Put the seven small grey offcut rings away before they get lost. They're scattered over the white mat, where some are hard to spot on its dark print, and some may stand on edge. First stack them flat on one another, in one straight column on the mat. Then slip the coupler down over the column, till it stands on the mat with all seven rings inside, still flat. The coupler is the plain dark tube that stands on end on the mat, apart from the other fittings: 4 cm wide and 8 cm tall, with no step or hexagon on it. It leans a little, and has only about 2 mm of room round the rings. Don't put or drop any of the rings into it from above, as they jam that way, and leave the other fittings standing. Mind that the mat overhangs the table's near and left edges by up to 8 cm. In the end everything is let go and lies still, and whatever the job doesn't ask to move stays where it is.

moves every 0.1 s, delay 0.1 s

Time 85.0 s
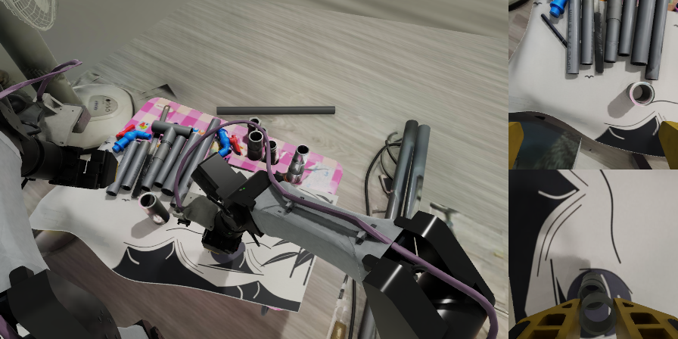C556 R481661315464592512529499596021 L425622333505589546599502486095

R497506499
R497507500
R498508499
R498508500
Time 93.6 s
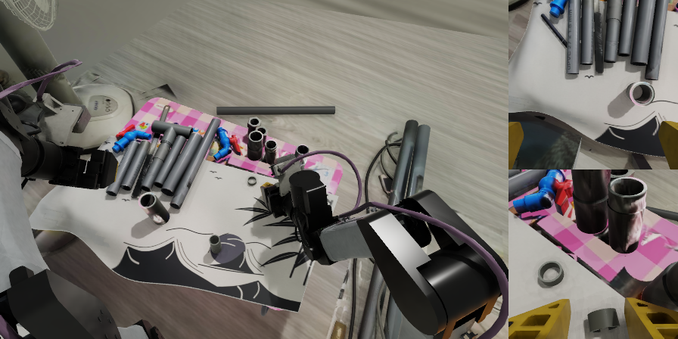C556 R513668354466548581592500539037 L425622333505589546599502486095

R501507501
R501507501
R501507501
R501506501
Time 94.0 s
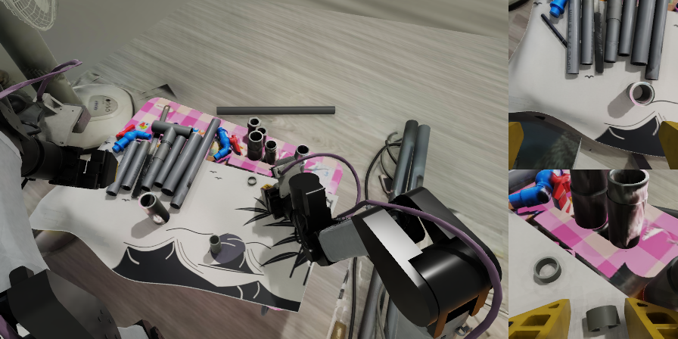C556 R514671354466548581592500539037 L425622333505589546599502486095

R500505501
R500504501
R500503501
R500502500
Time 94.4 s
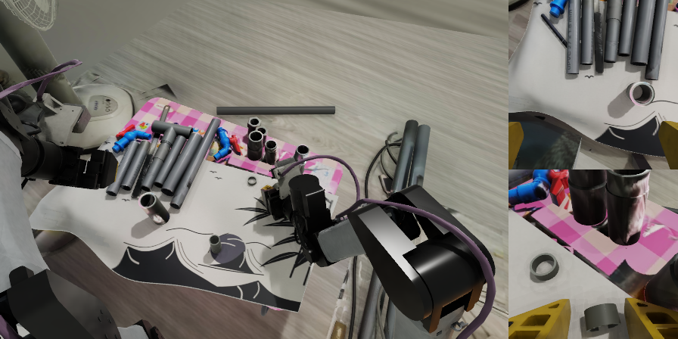C556 R514672355466548581592500539037 L425622333505589546599502486095

hold
hold
R500503500
R500504500
R500505500
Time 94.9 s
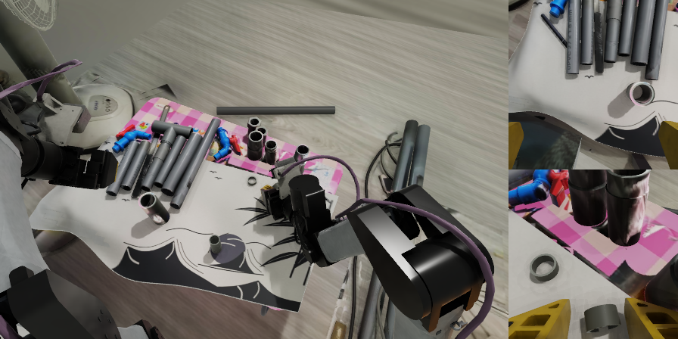C556 R514672355466548581592501539037 L425622333505589546599502486095

R500504500
R500503500500500500476
R500502500500500500476
R500502500500500500487
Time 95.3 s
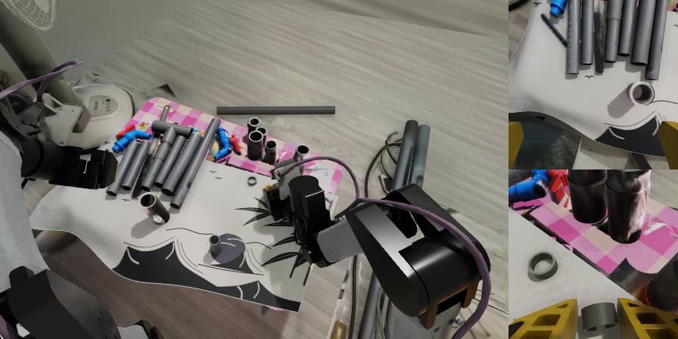C556 R514673355466548581592501539025 L425622333505589546599502486095

R501502500500500500492
R500502500500500500492
R500502500500500500492
R499494499
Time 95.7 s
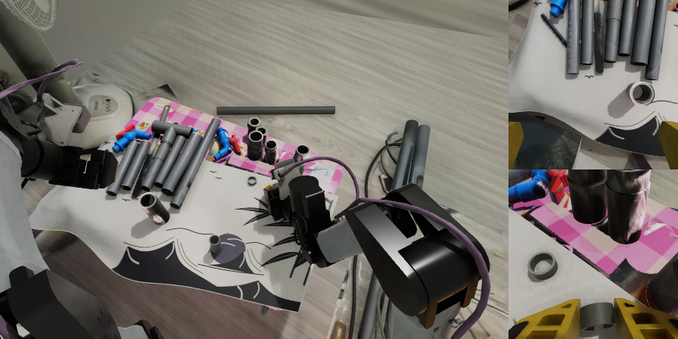C556 R514673355466548581592501539022 L425622333505589546599502486095

R499486499
R496478494498499498490
R492471490496499497490
R491469488491496493490
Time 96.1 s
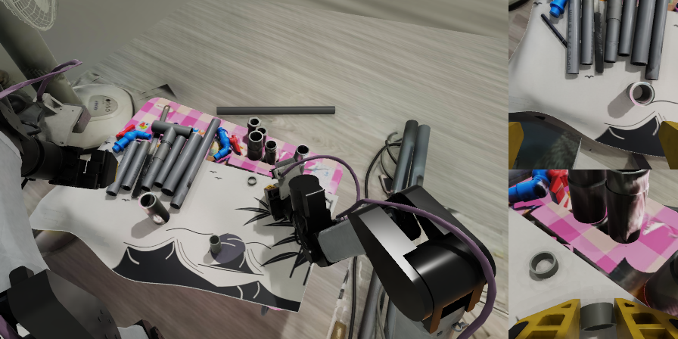C556 R514671354466549580592500538022 L425622333505589546599502486095

R490474487486493489490
R491480486482491485490
R492485481479489483490
R492490474477488482490
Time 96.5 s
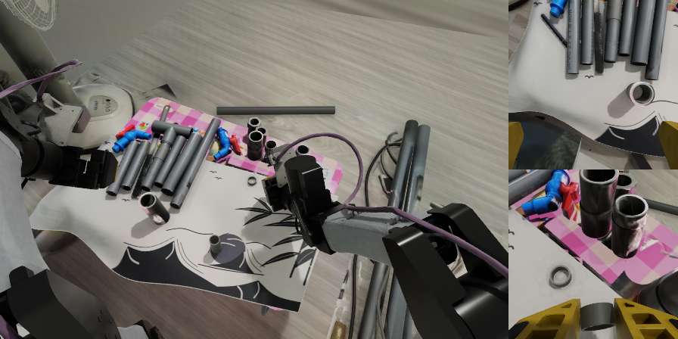C556 R512661353468558575591497541022 L425622333505589546599502486095

R492492470476486482490
R491492466475485482490
R490491464475484483490
R488497463475483484490
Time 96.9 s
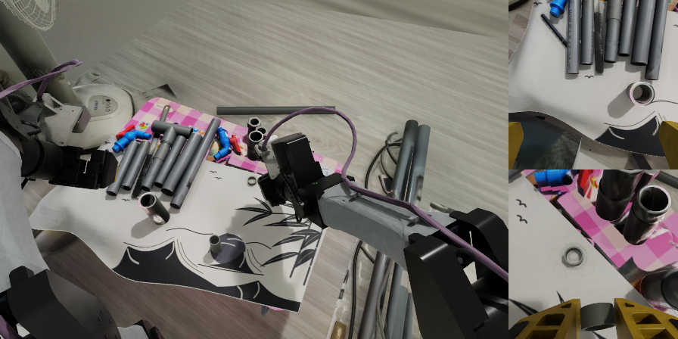C556 R510657349473576559586491551022 L425622333505589546599502486095

R487506463474483484490
R488522465473484485490
R489532467473484486490
R489533470479487491490
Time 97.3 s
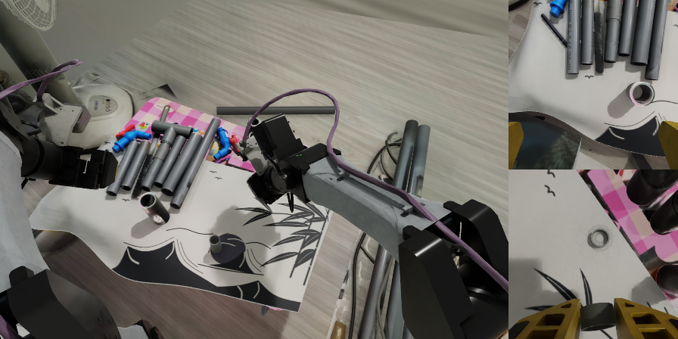C556 R506657344478589540578491562022 L425622333505589546599502486095

R488527474486490496490
R488517479491493499490
R487513483494494501490
R489515485494495501490
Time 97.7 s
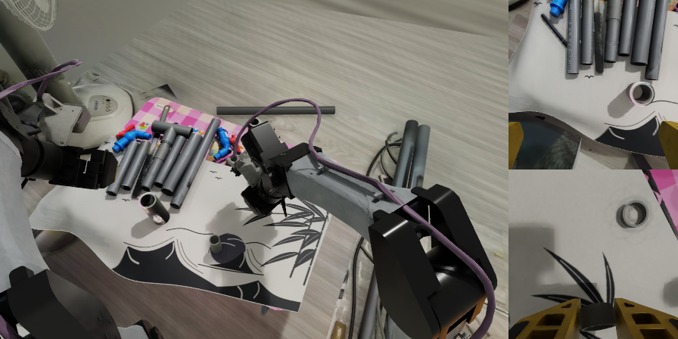C556 R504665340481594528573495568022 L425622333505589546599502486095

R490516486495496501490
R490514487495496502490
R490512488496496502490
R490509489496496502490
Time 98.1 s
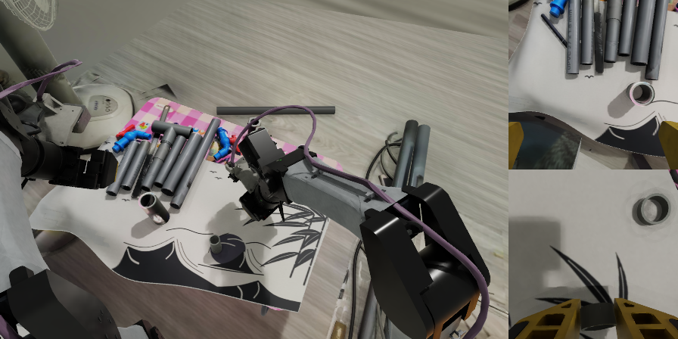C556 R503669338480594526572496569022 L425622333505589546599502486095

R490510489496497502490
R490510488496497501490
R492510488496497501490
R493509489496497501490
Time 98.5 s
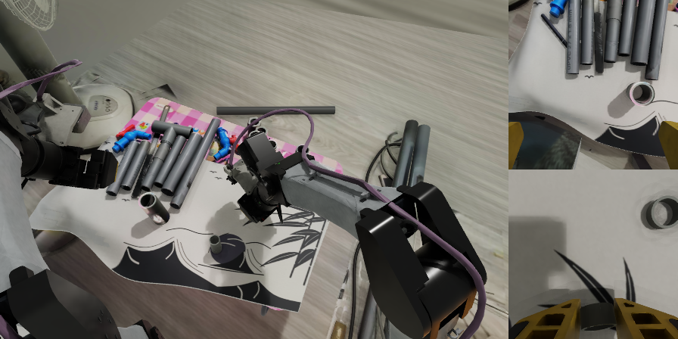C556 R501670338478594526571497570022 L425622333505589546599502486095

R494506490496498501526
R495505490496498501526
R495505490495498500518
R495505490495498500500
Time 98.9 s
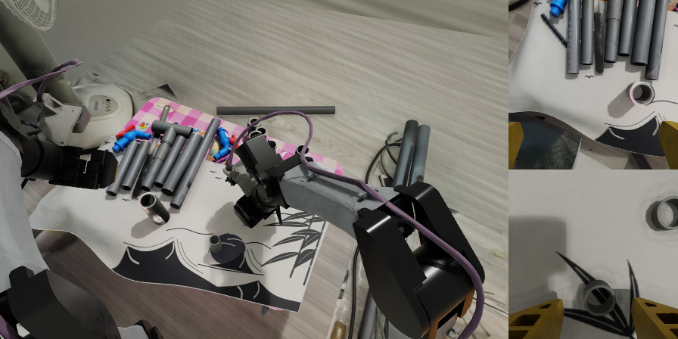C556 R501671338478594527571497570047 L425622333505589546599502486095

R495505490495498500500
R495503490496497500500
R495502490496497500500
R495502490496497500500
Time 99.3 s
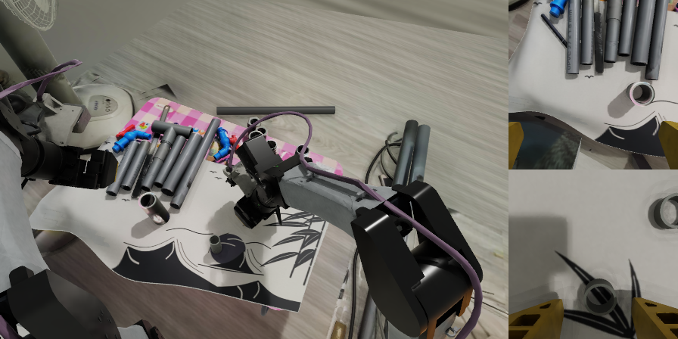C556 R501672338478594526571497570047 L425622333505589546599502486095

R495502490496497500500
R495502490496497500500
R495502490496497500500
R496502491496498500500
R498501493497498500500
R499500496
hold
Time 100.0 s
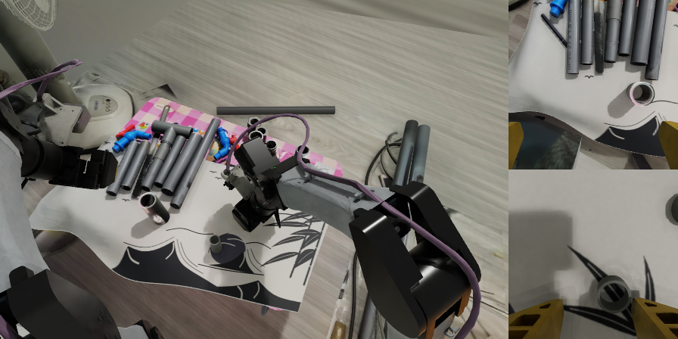C556 R500672336477595523570499571047 L425622333505589546599502486095

hold
hold
R502500502500506500514
R503500505500512501514
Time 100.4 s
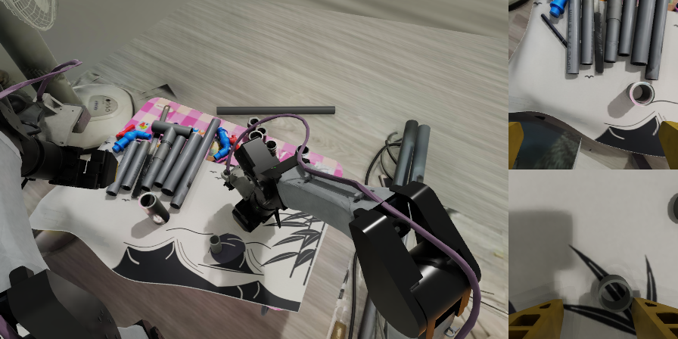C556 R500672335477595523570500571050 L425622333505589546599502486095

R503501508501514501507
R503501511503515501500
R502502512504513501500
R501502513505511501500
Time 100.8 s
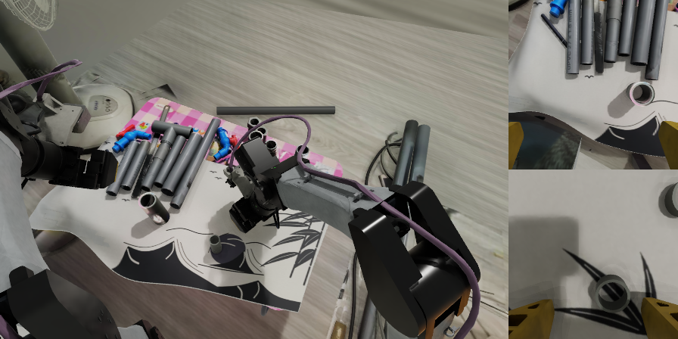C556 R500673336478595524577502564060 L425622333505589546599502486095

R500503512504508501500
R501504510504506501500
R501503508504504500500
R502502507503503500500
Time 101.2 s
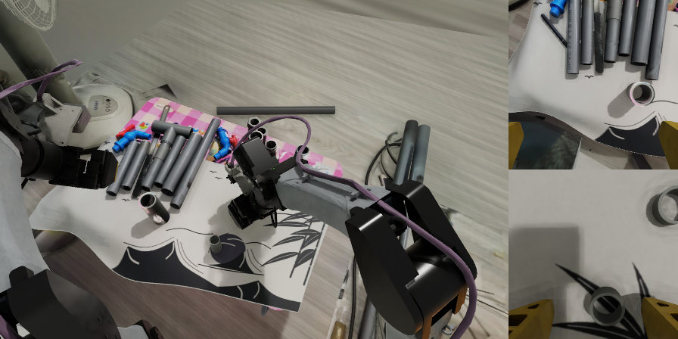C556 R499673338477594527581502559060 L425622333505589546599502486095

R503502505503503499500
R503503504502502499500
R503503504502502499500
R504503503502502499500
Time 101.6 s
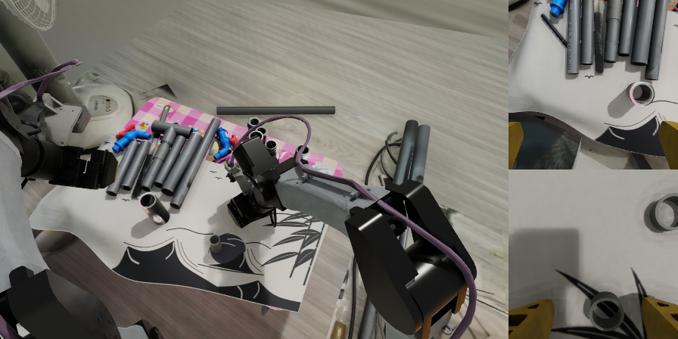C556 R499673339477593528581502559060 L425622333505589546599502486095

R504503503502502499500
R504503503502502498500
R504502503502502498500
R504502503502502498500
R504502503502502499500
R503502503502502499500
R503502503502502499500
R503502503502502499500
R504502503501502499500
R504502503501502499500
R503502503
R503502503
R503502503
R503502503
R503501503
R503501503
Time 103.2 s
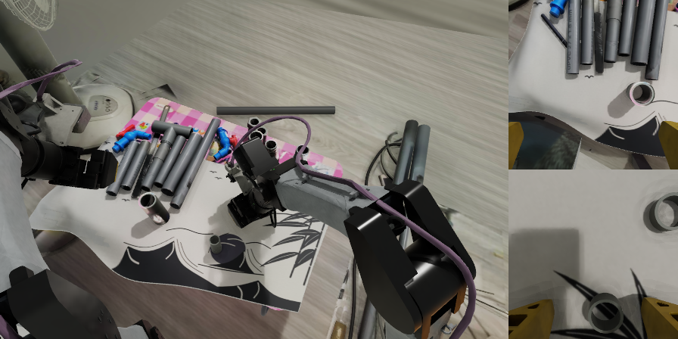C556 R499673339477593529581502558060 L425622333505589546599502486095

R503501502
R502501502
R502501501
R503501501
R503501501501501499460
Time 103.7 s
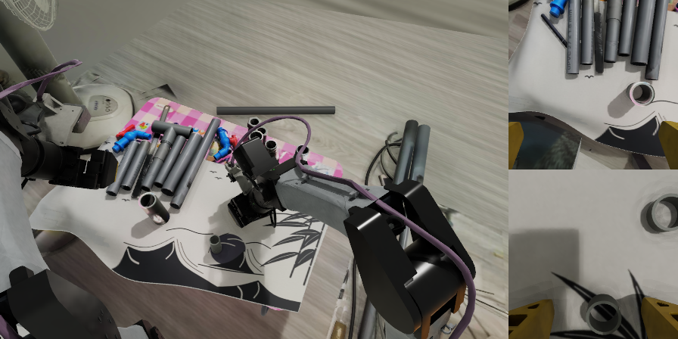C556 R499673340477593529581502558060 L425622333505589546599502486095

R502501501501501499460
R502501501501501499472
R502500501501501499492
R502501500500501499493
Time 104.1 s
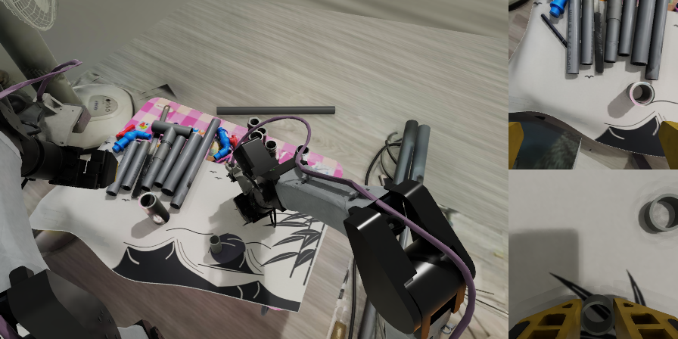C556 R499673340478593530582501558021 L425622333505589546599502486095

R501501500500500500493
hold
R502488500501498499490
R503475501501496498490
R504458499502489496490
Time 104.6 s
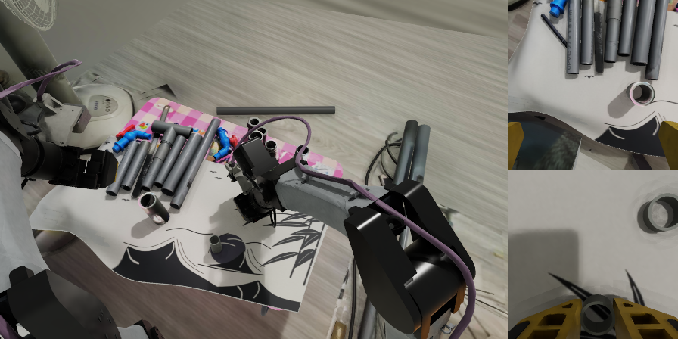C556 R499673340478593529582501558021 L425622333505589546599502486095

R503442499504482494490
R496434491505477496490
R490433481504473497490
R484448468502473498490
